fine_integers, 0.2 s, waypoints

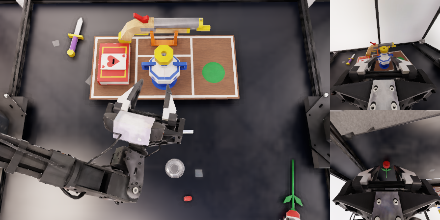R -219 -303 42, 25 -5 -97, 17 99 0, 50. L 62 24 185, 95 -21 -21, -22 -98 0, 50. Camera -131 -2 693, 27 1 -96, 0 -100 -1
-21888,-30301,4230,2483,28715,-387,5033,6189,2414,18471,23266,-2508,18807,4989

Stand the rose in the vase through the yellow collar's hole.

-21141,-30482,3041,2428,28657,-475,4914,6191,2413,18469,23277,-2504,18810,5052
